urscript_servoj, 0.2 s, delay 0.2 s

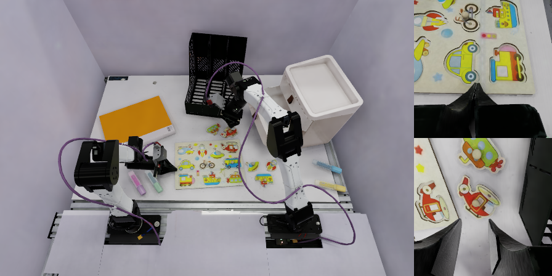R joints 24 134 122 -68 -22 -53, 426 -81 76, 1 40 -92, 98 -18 -7, 34. L joints 3 99 33 -21 73 81, 225 163 24, 6 -96 -29, -99 -9 11, 0. Camera -169 9 957, 51 2 -86, 0 -100 -2
servoj([0.4141, 2.3381, 2.1334, -1.1801, -0.3841, -0.9322]) # right
rq_move(150) # right
servoj([0.0467, 1.7262, 0.5763, -0.3665, 1.2797, 1.4070]) # left
rq_move(255) # left

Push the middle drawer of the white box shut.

servoj([0.4625, 2.3441, 2.2855, -1.4228, -0.0464, -1.0791]) # right
rq_move(133) # right
servoj([0.0475, 1.7282, 0.5689, -0.3745, 1.2259, 1.4005]) # left
